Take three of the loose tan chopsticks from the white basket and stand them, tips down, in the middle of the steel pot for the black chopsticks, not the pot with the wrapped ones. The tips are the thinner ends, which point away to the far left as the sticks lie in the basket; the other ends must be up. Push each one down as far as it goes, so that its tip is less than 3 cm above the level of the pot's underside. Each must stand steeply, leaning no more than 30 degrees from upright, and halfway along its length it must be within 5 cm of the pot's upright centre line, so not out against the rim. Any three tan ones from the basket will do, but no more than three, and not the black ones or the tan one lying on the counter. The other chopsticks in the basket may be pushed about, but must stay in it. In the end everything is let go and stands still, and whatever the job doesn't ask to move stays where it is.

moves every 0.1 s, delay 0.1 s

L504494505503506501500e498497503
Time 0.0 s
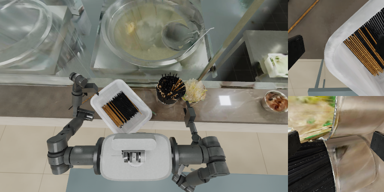C569 R597801345498540592501592461094e562779202 L390785364504600501600496501094e376763315

R502496501 L515480518510521502500e492488510
R502496501 L527466527515536504500e485479517
R502498500 L534461526517542506500e483473520
R502498500 L534466517515539507500e484475517
R501498501 L524478508509527505500e489482511
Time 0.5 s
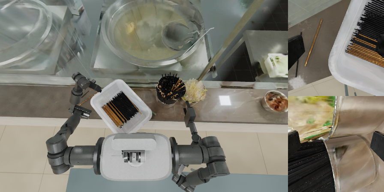C569 R597801345498540592501592460094e562779202 L401772373503598520587508451094e371756321

L509491502503511502500e496492505
L502498500
hold
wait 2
L505508496498504502500e501503498
L518530484493514504500e505510494
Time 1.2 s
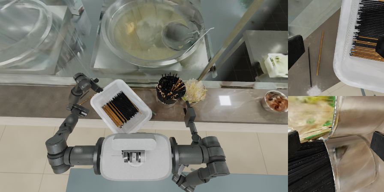C569 R597801345498540592501592461094e562779202 L405768374504597525576513437094e369753323

L533557467486526507500e509519489
L542577448481536508500e513526484
L545586432477541507500e516529480
L541584421476540506500e517529478
L533572420478536503500e516526478
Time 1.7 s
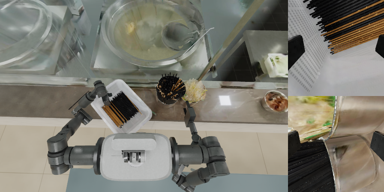C569 R597801345498540592501592461094e562779202 L424802350497600493527495404094e375763316

L523554431482529501500e512521481
L513532455489518501500e508513488
L505512482495507500500e504505495
L501503497
hold
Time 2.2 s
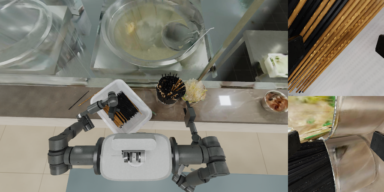C569 R597801345498540592501592461094e562779202 L432822326489596474491473404094e380771309

hold
hold
L500502499499508498460
L499504499499515496460
L498505499498517495460e501505494
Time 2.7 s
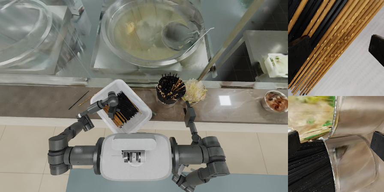C569 R597801345498540592501592461094e562779202 L432823326489596474483472406067e379771309

L498506499498518495460e504508491
L499507497498518495460
L499506498498517495472
L498507498498517495491e500505494
L497507499498518495500e503508491
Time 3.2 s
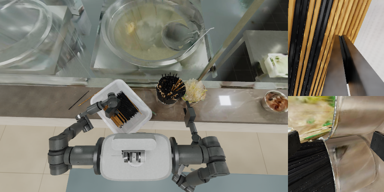C569 R597801345498540592501592461094e562779202 L432826325490596474450472418000e378772308

L498508497498518495500
L498508498498517496500
L499508498499509498500e505507492
L501509499e510512486
L506506493
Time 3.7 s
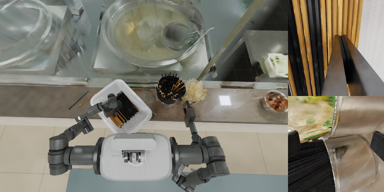C569 R597801345498540592501592461094e562779202 L431830325489596474429474435000e378775304

L508501491
L509500490
L509500490e517511487
L509500490e520513484
L510500489
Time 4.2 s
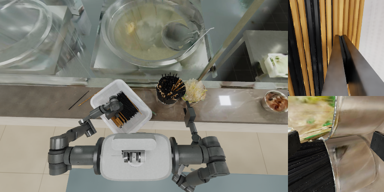C569 R597801345498540592501592461094e562779202 L434830321489596474429474434000e384779300

L510500490
L510500490
L507497493e515507490
L503493496e515506491
L505496499
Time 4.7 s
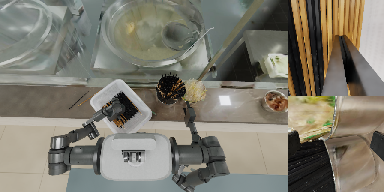C569 R597801345498540592501592461094e562779202 L438830316489596474429474435000e390782295

L507499503
L505504502
L502507500
L504504495e509505491
L508501492e514506488
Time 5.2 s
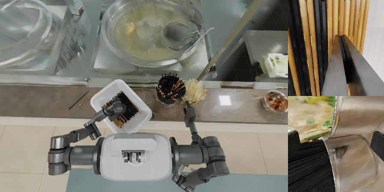C569 R597801345498540592501592461094e562779202 L440830316489596474429474434000e393783294

L510500489
L509500490
L510500489
L510500489
L507497493
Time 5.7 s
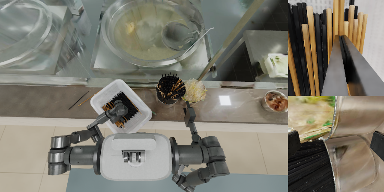C569 R597801345498540592501592461094e562779202 L445830311489596474429474434000e398785290

L503493497
L504495501
L506499503
L505504502
L503507500
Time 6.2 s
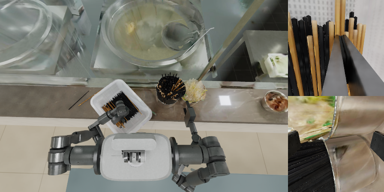C569 R597801345498540592501592461094e562779202 L447829310489596474429474434000e401785289

L504504495
L507501492e510503491
L508500491e512503491
L508500491
L505500495
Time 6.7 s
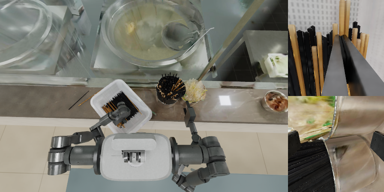C569 R597801345498540592501592461094e562779202 L450830308489596474429474434000e404786287

L505500495
L506500494
L505500494
L505500494
L505500495
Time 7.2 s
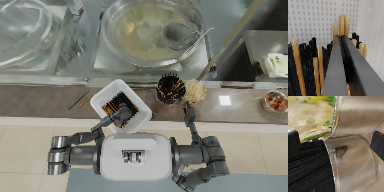C569 R597801345498540592501592461094e562779202 L453830305489596474429474434000e406787285

L504500495
L504500496
L503497497
L502493497
L502493496505502502517
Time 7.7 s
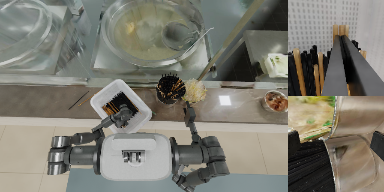C569 R597801345498540592501592461094e562779202 L455829303489596474429474434000e408787284

L503495495511503505517
L503496496513503506524
L503495497513504506517
L502497498507502503505e517506477
L502499497
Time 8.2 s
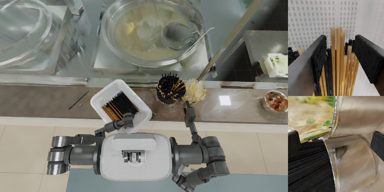C569 R597801345498540592501592461094e562779202 L456827301480598493427480434035e413788279

hold
hold
hold
L501503498500500500494
L502505495500500500494
L501508496
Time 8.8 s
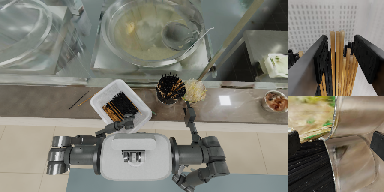C569 R597801345498540592501592461094e562779202 L457827300480598493428480434031e414789276

L501510499
L500510500e503504485
L500510500e504504483
L501509498
L500506499
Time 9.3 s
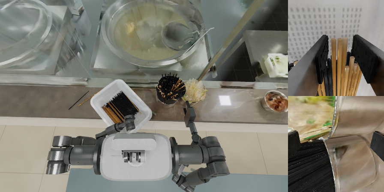C569 R597801345498540592501592461094e562779202 L457832300480598493428480434030e414790272

L500503500500500500484
L499501500500500500484e503501494
L500501500500500500494e503501494
L501501499500500500495
L500500500500500500495
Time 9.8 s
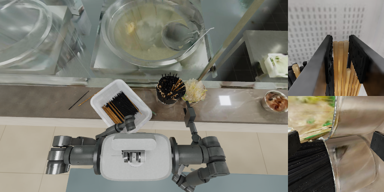C569 R597801345498540592501592461094e562779202 L457833300480598493428481434020e415791270

L500500500500500500495
L500497500500500500505
L500495500
L500491500
L501488501e510499494
L503487502502500498500e511499493
L504487503503500497500
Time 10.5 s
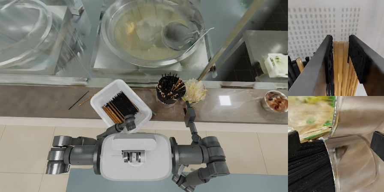C569 R597801345498540592501592461094e562779202 L457829300480598494427481434019e417790270

L504488504503500497500
L505488505503500497500
L504493504
L501498502e505500495
Le504501494
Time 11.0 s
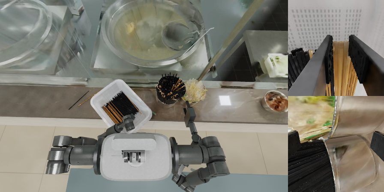C569 R597801345498540592501592461094e562779202 L459824302485599498427487433019e419790269

hold
hold
hold
L503499506501499498500e499499503
L511494524504495494500e496497516
L521486547507490488500e493492533
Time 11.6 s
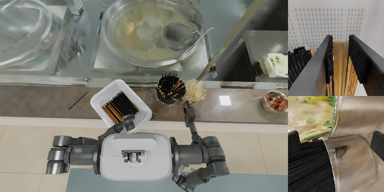C569 R597801345498539592501592461094e562779202 L460824304487599499428490432019e419789271

L530472568510486481500e489486548
L538454583511484476500e486479559
L544432592511482471500e485470567
L548407594511482466500e483461569
L547383587510484463500e481453569
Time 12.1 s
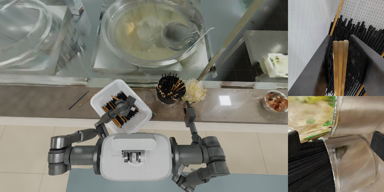C569 R597801345498539592501592461094e562779202 L480800343527595518456529415019e413778297

L544362573509486461500e481447565
L537349555507490461500e482443558
L528346534505495463500e484442550
L519354515503498467500e486444541
L511374501502501472500e488451531
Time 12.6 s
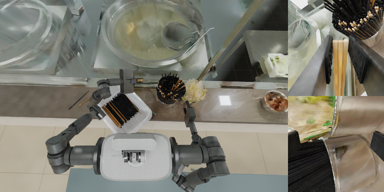C569 R597801345498539592501592461094e562779202 L500726373576554537505552415019e404752327

L506404493502502480500e491463521
L502443493501502489500e495477512
L500478497501501496500e498492504
L499496500
hold
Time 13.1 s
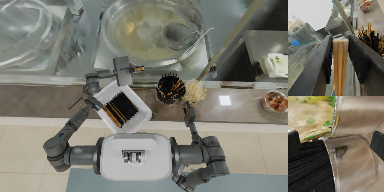C569 R597801345498539592501592461094e562779202 L502691371588532536516551416019e402737336

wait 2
L507498502498500498500e503500500
L526493506494499494500e512497501
L549487510488497489500e524492501
L568483511484496486500e533488501
L579482509483497485500e539484500
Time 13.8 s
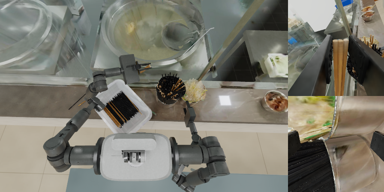C569 R597801345498539592501592461094e562779202 L517688375590526535525536410019e408735336

L584483504484498484500e541482498
L580484499486499485500e539482497
L569488495488500488500e535483496
L553490492492500491500e528486496
L532494494496500495500e518491497
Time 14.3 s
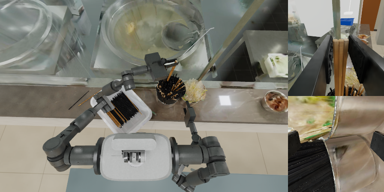C569 R597801345498539592501592461094e562779202 L556681376594512533533503406019e426727335

L513498497e507496498
L503499499
hold
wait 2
L500503500e499501500
L502512501500502501500e498505499
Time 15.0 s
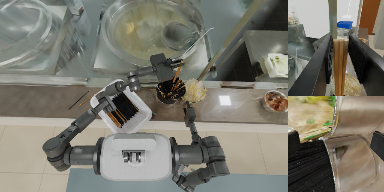C569 R597801345498540592501592461094e562779202 L562680374594510533533500406019e430726334

L503523502500503502500e498510497
L504534502500504503500e497515496
L505543502500506503500e495519494
L505550501499507502500e494522493
L505555501499506501500e494525491
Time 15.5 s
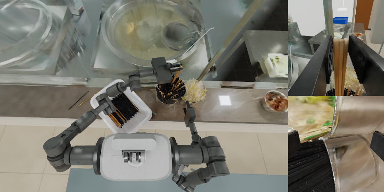C569 R597801345498540592501592461094e562779202 L564696375596513525525503403019e428732332

L504558500499506501500e494527489
L502560500499506500500e493528488
L501560500498505499500e492528487
L499561500498503498500e492528486
L498559499499502498500e492528484
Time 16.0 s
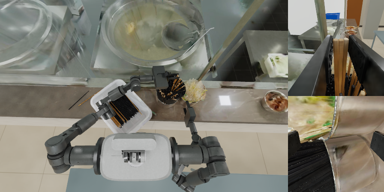C569 R597801345498540592501592461094e562779202 L565726375598513515514503401019e425746326

L496557500498500498500e493526484
L496552500498499498500e493524485
L495549500499499498500e494521486
L494543499498498498500e495518487
L495536500498498499500e495515489
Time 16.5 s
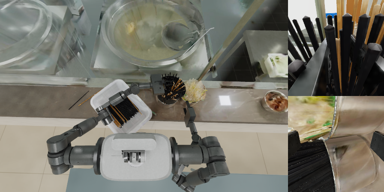C569 R597801345498540592501592461094e562779202 L563754375598510515515501401019e421757319

L496527500e497510492
L498515500499499500500e498506495
L499505500e498503498
hold
hold
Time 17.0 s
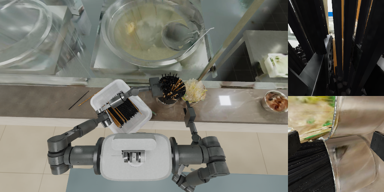C569 R597801345498540592501592461094e562779202 L562763375598510517517500401019e420762316

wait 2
L500506500500500500508
L500511500
L500510500
L500508500
L500508500
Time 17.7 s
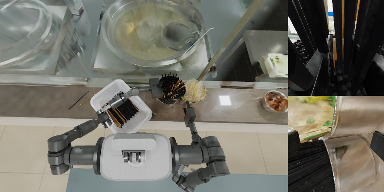C569 R597801345498540592501592461094e562779202 L562767375598510517517500401020e421763314

L500509500
L500505500e497498503
L500505499e496498504
L500505500
L500506500
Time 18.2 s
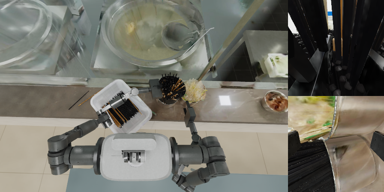C569 R597801345498540592501592461094e562779202 L562770375598510517517500401020e421763314

L500503500500500500518
L500502500500500500518
L500500500500500500505
hold
hold
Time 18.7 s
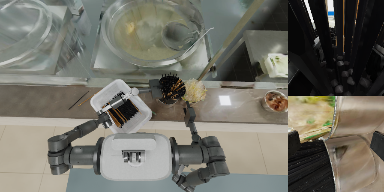C569 R597801345498539592501592461094e562779202 L562771375598510517517500401037e421763314

hold
L500495500
L500490500
L500488500
L500487500
L500491501
L499497501
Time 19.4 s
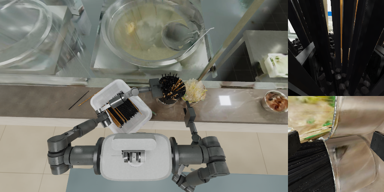C569 R597801345498539592501592461094e562779202 L562767375598510517517499401037e419762316

hold
hold
hold
L500495499e500500500
L499484497500501499500e498499502
L496470496501502499500e496497504
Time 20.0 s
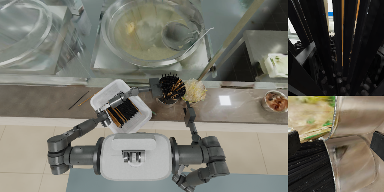C569 R597801345498539592501592461094e562779202 L562764375598509517517499401037e419761317

L493459495501503500500e495495506
L490453496e494494507
L487451498e493494508
L484453500501499501500e493494507
L484458502501498501500e494494506
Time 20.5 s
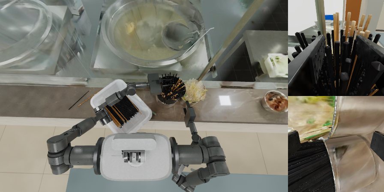C569 R597801345498539592501592461094e562779202 L557742372599509514514499401037e416759320

L486468503501497500500e495496505
L491481502e496498503
L497493501e499499501
hold
hold
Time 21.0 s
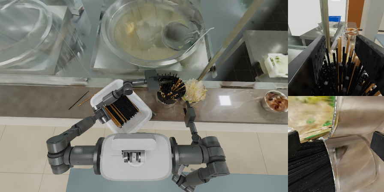C569 R597801345498539592501592461094e562779202 L552730373598509517517500401037e414757321

hold
hold
hold
hold
hold
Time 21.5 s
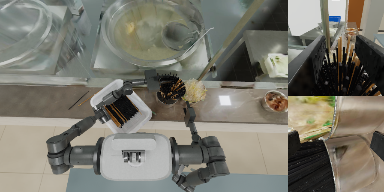C569 R597801345498539592501592461094e562779202 L552730373598509517517500401037e414757321

hold
hold
hold
hold
hold
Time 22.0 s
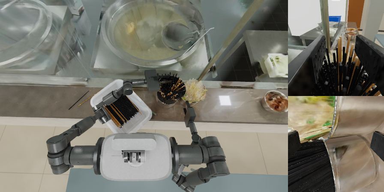C569 R597801345498539592501592461094e562779202 L552730373598509517517500401037e414757321

hold
hold
hold
hold
hold
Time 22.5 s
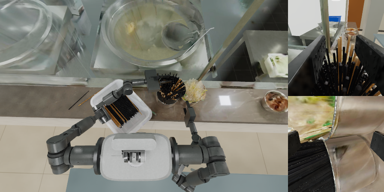C569 R597801345498539592501592461094e562779202 L552730373598509517517500401037e414757321

done
